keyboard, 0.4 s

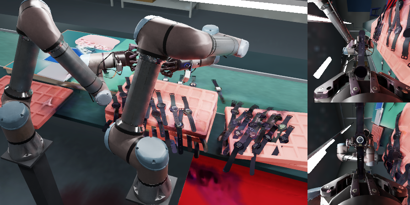R 6 614 1068, -94 0 -35, 0 100 0, 18. L -25 611 1171, 97 0 23, 0 100 0, 42. Camera 940, 0 61 79, 100 0 0

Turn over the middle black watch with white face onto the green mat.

R> z22 L> d1 x40
